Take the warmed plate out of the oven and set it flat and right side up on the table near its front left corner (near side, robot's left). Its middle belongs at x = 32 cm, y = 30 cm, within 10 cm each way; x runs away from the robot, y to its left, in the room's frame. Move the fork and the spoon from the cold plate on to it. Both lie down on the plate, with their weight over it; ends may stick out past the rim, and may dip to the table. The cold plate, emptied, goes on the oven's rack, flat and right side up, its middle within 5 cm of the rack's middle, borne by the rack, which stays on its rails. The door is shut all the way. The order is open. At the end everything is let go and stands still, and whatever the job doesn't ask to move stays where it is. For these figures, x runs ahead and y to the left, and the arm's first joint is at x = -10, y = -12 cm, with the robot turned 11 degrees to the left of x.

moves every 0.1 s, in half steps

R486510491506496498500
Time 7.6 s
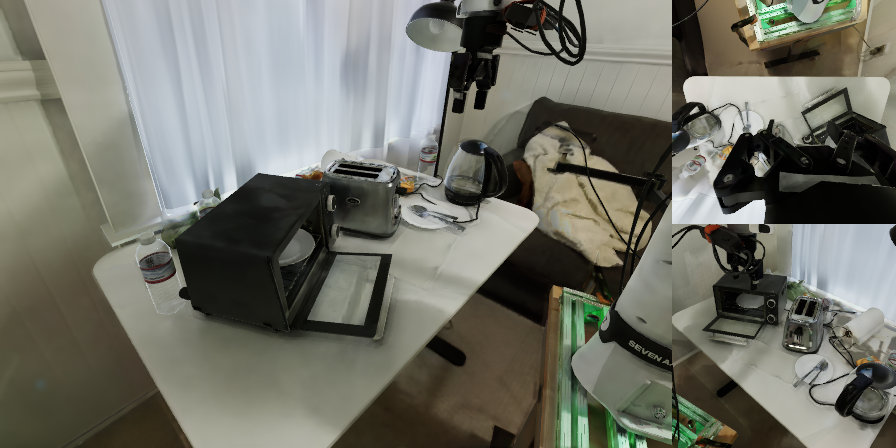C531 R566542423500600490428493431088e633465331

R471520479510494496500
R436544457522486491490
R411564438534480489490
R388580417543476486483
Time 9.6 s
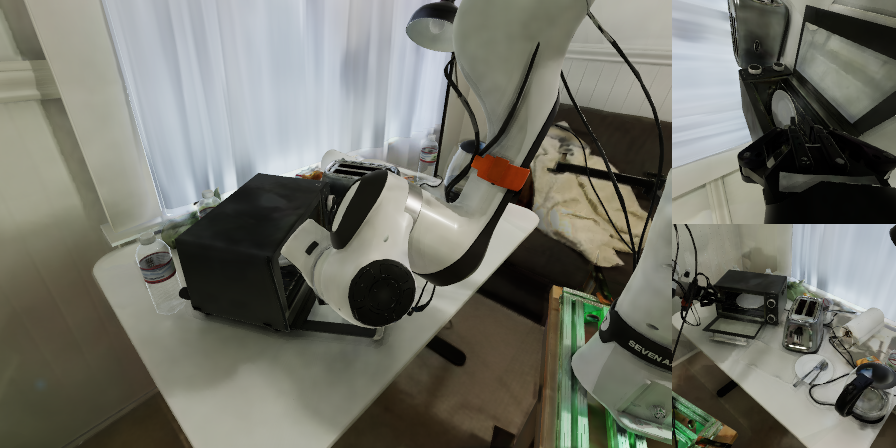C531 R487605381469551580513586450020e578477351

R488574555524422501500
R502556546516436501500
R510542538510450500500
R509522520504470500500
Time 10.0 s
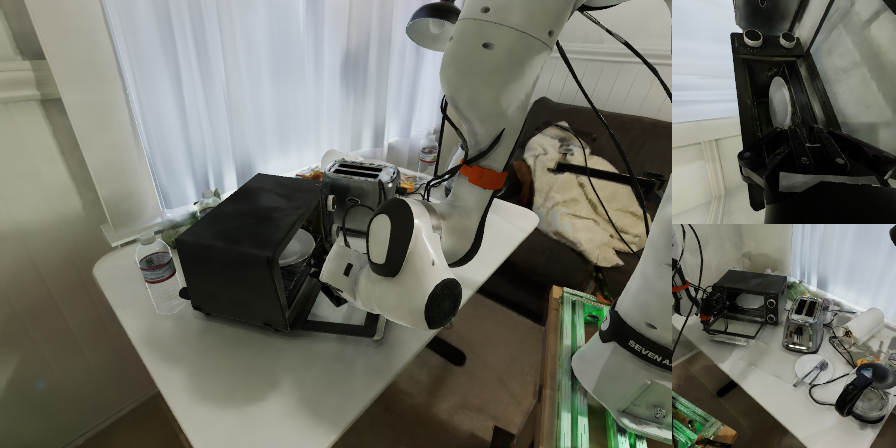C531 R487615390444543571527590466020e575481357

R504506506500484500500
R500498496498492502500
R500494492
R502494494
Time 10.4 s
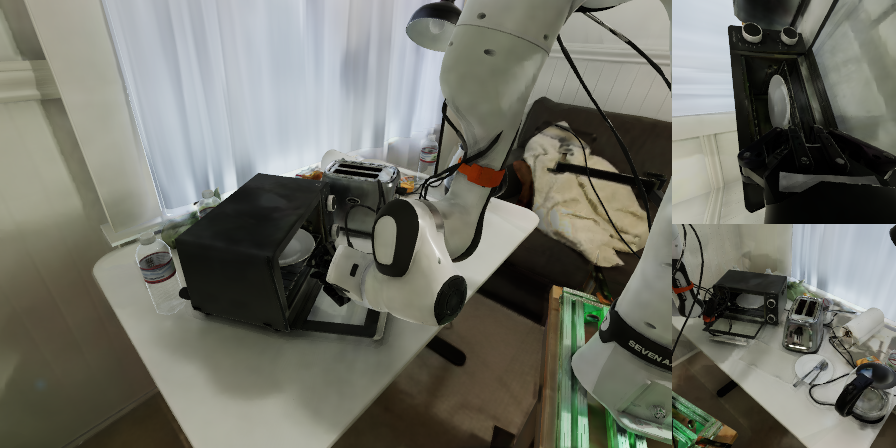C531 R486616390442543569528590468020e575481358

R504494496
R504494498
R504492500
R504492502
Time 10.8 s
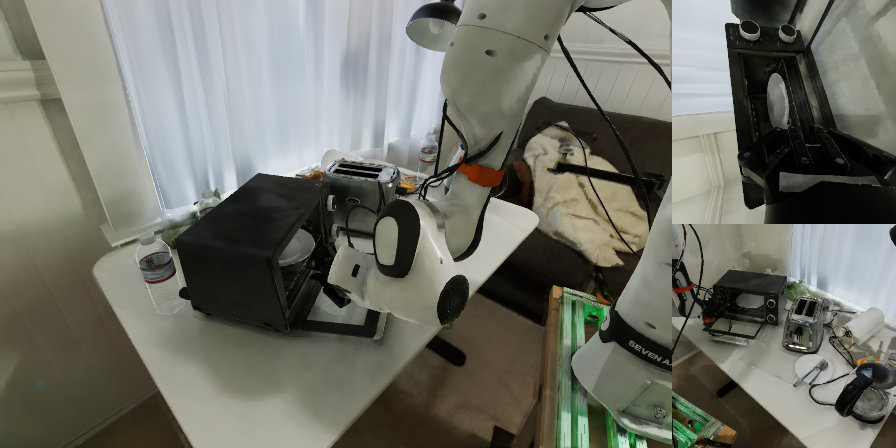C531 R486616389441543568528590467020e575481358

R504492504
R502492502
R502494502
hold
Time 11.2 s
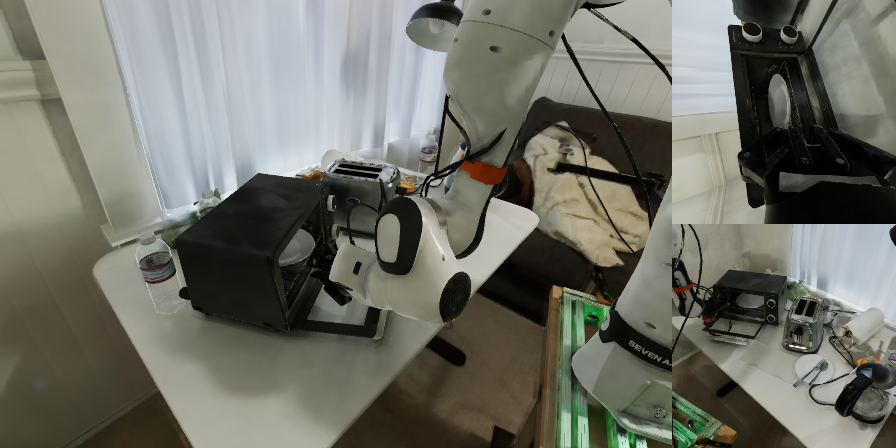C531 R487615390440543568528590467020e576480357

hold
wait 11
R488506510
R479508519
R465510531
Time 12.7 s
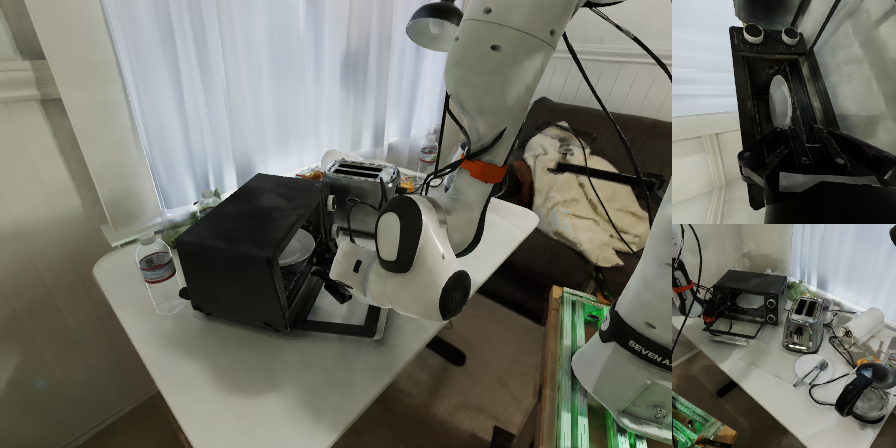C531 R487614391440543568528590468020e576480357

R456512538
R455516536
R459518534
R467524527
